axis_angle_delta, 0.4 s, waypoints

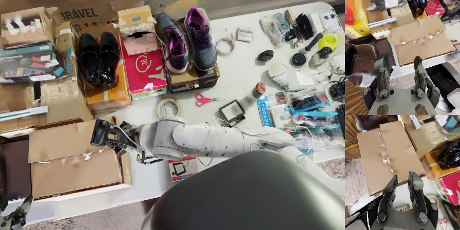R 409 135 260, 44 66 -61, 83 -55 0, 27. L 348 414 310, 72 -40 -57, -49 -87 0, 59. Camera 184 26 1061, 25 -12 -96, -42 -91 0

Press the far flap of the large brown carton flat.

right position: -0.9 -5.6 5.1; rotation: 0.74 -0.65 -0.17 2.3; gripper: 6.0
left position: 0.0 0.0 0.0; rotation: 0.19 0.96 0.18 1.0; gripper: 6.0
